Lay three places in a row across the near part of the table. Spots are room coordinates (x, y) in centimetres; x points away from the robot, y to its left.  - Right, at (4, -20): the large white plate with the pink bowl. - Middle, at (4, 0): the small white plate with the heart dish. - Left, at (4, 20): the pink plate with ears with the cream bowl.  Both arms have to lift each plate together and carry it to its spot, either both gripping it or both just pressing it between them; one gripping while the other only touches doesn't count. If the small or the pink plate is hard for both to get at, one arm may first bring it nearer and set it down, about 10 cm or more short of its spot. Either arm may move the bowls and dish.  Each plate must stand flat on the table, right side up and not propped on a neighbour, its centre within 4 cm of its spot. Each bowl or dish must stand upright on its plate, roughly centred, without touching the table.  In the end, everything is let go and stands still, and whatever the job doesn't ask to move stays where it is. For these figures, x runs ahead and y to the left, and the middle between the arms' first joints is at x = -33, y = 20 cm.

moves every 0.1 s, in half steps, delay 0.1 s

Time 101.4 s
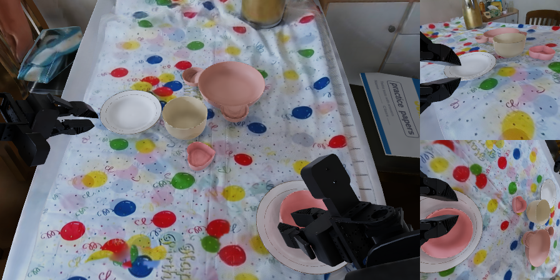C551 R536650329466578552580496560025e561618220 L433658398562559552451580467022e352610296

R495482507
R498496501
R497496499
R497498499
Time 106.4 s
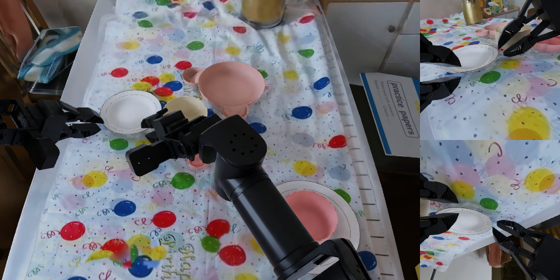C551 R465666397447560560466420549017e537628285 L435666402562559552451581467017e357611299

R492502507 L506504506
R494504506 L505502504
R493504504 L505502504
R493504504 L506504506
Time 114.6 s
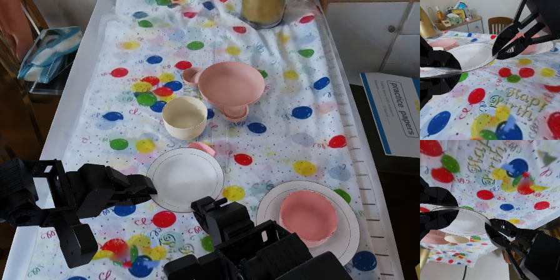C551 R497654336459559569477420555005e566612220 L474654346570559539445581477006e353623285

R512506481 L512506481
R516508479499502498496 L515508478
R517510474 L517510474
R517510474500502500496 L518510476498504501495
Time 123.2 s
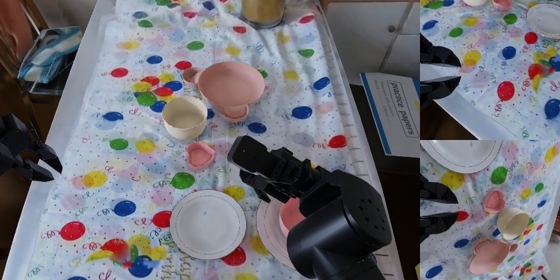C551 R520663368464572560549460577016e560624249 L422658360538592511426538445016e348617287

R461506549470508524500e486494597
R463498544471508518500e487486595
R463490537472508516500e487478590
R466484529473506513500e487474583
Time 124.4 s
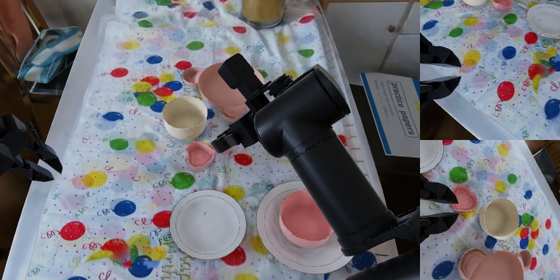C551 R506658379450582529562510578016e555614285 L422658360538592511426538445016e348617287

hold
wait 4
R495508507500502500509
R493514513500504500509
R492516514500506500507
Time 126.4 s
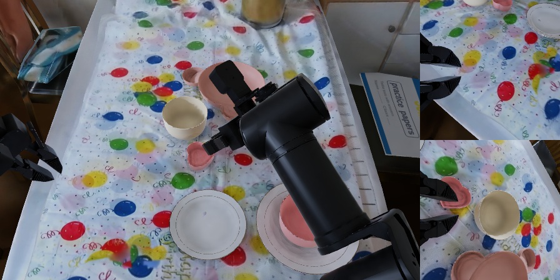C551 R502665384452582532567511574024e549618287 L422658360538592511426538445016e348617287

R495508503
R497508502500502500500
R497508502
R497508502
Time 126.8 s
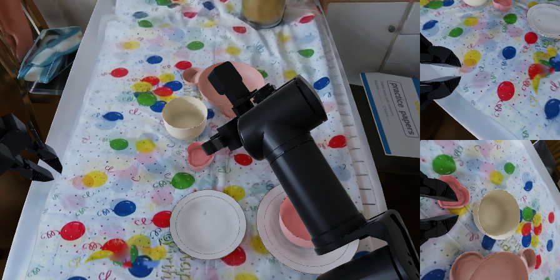C551 R501667385452581533567510573024e548618288 L422658360538592511426538445016e348617287

R497508502
R497508502499502498500
R497506502
R498504501
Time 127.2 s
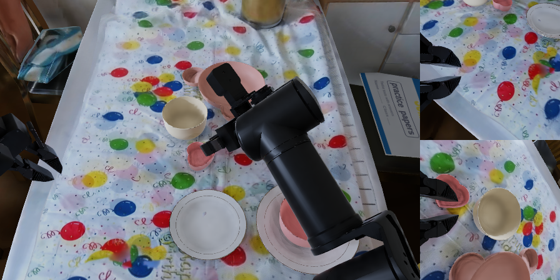C551 R500668385453582533568511572024e547619288 L422658360538592511426538445016e348617287

hold
hold
hold
R500498500502500499476
R500498500500500500476
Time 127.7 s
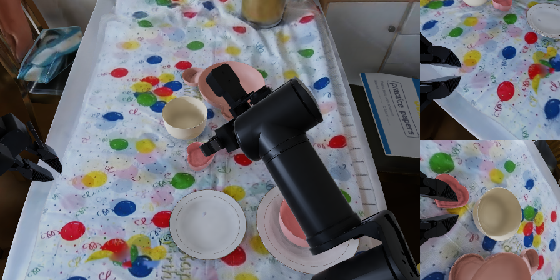C551 R500668385453582533568510572020e547619288 L422658360538592511426538445016e348617287

R499498498500500500484
hold
R500498500
hold
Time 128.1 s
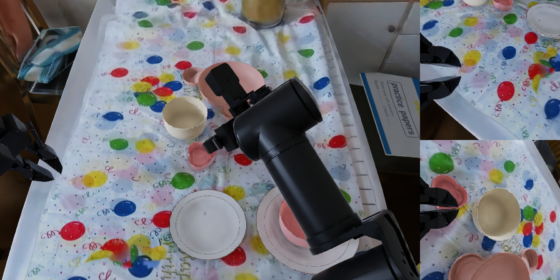C551 R500668385453582533568510572003e547619288 L422658360538592511426538445016e348617287

R501484497
R503468494
R502444492
R504432491
R501452497
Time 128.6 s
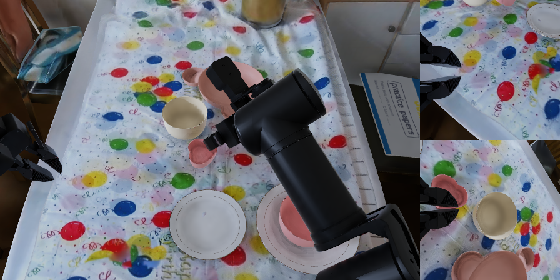C551 R501659383453582532569511572003e549617289 L422658360538592511426538445016e348617287

R500480500
hold
hold
hold
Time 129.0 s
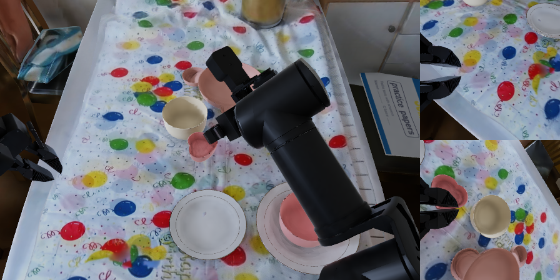C551 R501657383453582533569510572003e550616289 L422658360538592511426538445016e348617287

hold
R502500487500498500498
R502502476500496500498
R501502469500494500498
R498502469
R499500470500494500498
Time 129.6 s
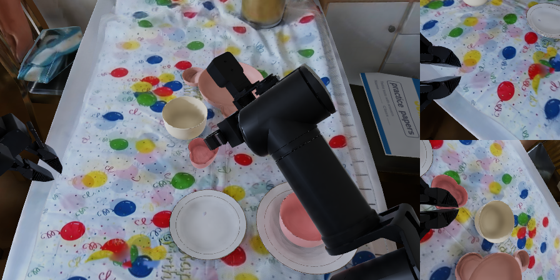C551 R501657378452582532566510574003e552616286 L422658360538592511426538445016e348617287

R501500481
R502500483500496500498
R500502475501494502498
R501502469500494500498
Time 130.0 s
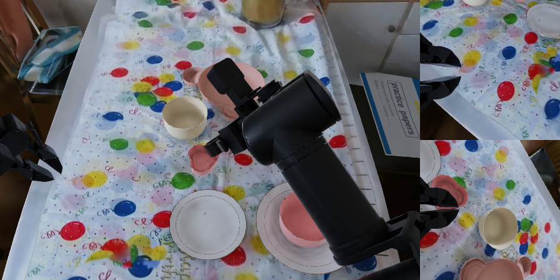C551 R501657373451582530563510577002e555616282 L422658360538592511426538445016e348617287

R501502469500494500498
R499500470500492500498
R501504469500492500498
R502502471500494500498
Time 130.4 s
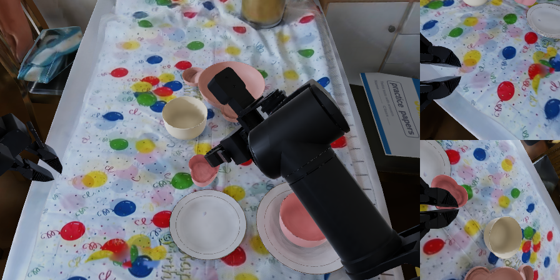C551 R501657367449582527559510580002e558616278 L422658360538592511426538445016e348617287

R501502469500494500498
R499502470500492500498e522488478
R499504470500492500498e523486480
R505504472500494500498
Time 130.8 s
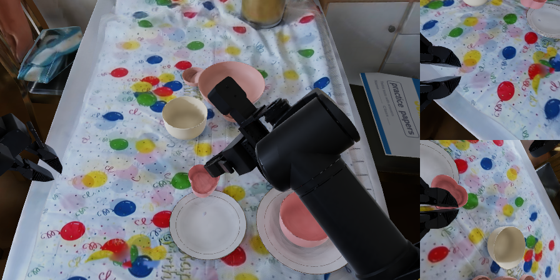C551 R502658361448582525556510583002e562615274 L422658360538592511426538445016e348617287

R501504469500494500498
R502502471500494500498
R499502470500492500498
R501504469500494500498
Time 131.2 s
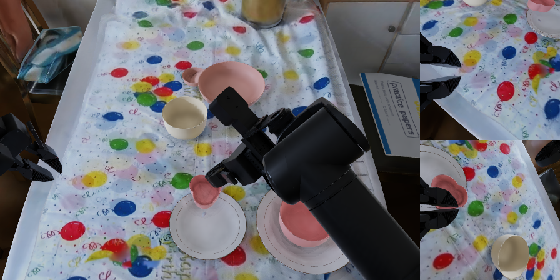C551 R502658355447582522552510585002e565614269 L422658360538592511426538445016e348617287

R499504470500494500498
R501502481
R500504484
R499506482500496500498
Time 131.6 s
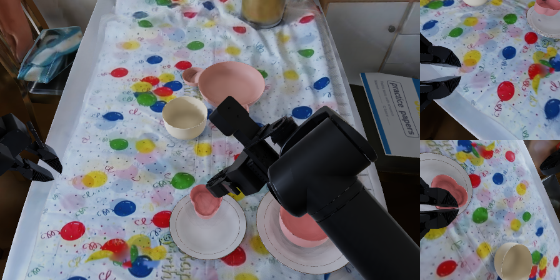C551 R502659351446582521549510586002e567613266 L422658360538592511426538445016e348617287

R500508479
R502508483500496500498
R500506484
R501506486
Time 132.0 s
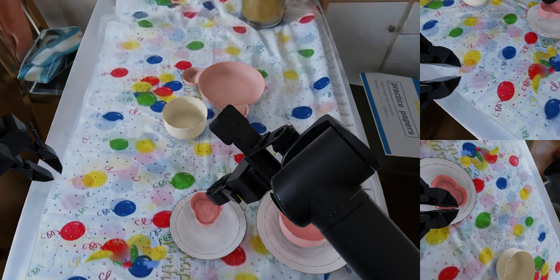C551 R502660347446582520547510588002e568613263 L422658360538592511426538445016e348617287

R500504488500498500498
R501508493
R501510497
R502512499
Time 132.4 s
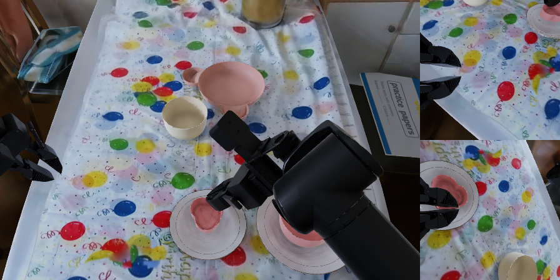C551 R502662345445582519546511588002e568613261 L422658360538592511426538445016e348617287

R502510499
R499510498
R499510498
R499512498
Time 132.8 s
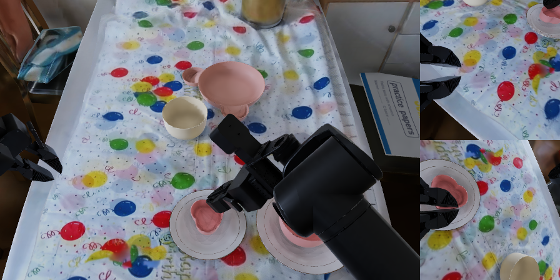C551 R502663345446582519546510588002e568613260 L422658360538592511426538445016e348617287

R499512498
R499510498
R499510498
R499512498
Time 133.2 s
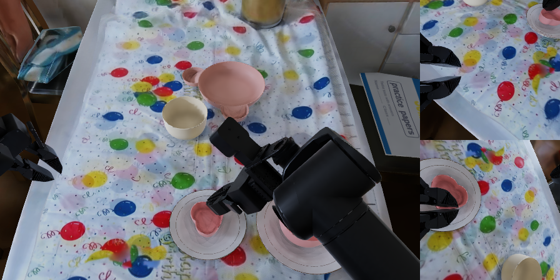C551 R502665345446582519546510588002e568613260 L422658360538592511426538445016e348617287

R499512498
R501510497
R501510497
R500508500
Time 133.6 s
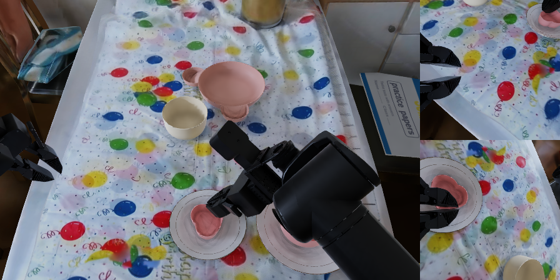C551 R502666344445582519546511588002e568614259 L422658360538592511426538445016e348617287

R501504502
hold
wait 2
R498500501500500500523
R498500501500500500523
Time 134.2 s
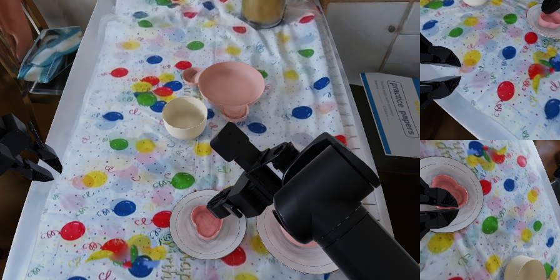C551 R502667344446582519546511588004e568614259 L422658360538592511426538445016e348617287

R502476503500500500519
R504452507500500500508
R506428519
R509420525
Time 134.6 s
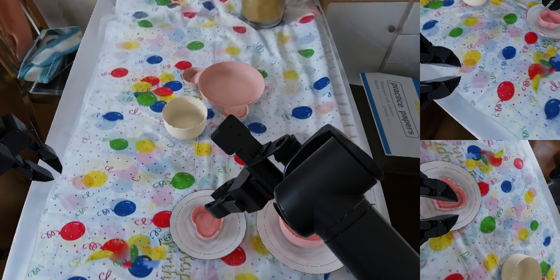C551 R503660345445582518546512588024e569612261 L422658360538592511426538445016e348617287

R508448518
R503480510
hold
hold
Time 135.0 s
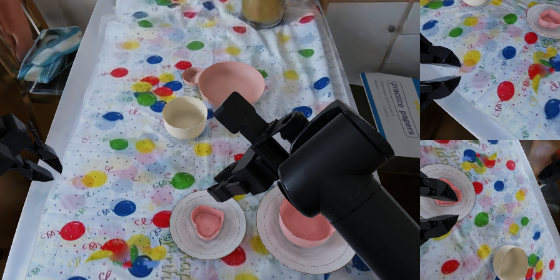C551 R504653348446582519546511588024e569609265 L422658360538592511426538445016e348617287

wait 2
R501500506502500499500e500500500
R503500526508498498500e497502506
R509498552516498496500e494502515
R512498574521496493500e489504522
R516498592526494490500e485502531
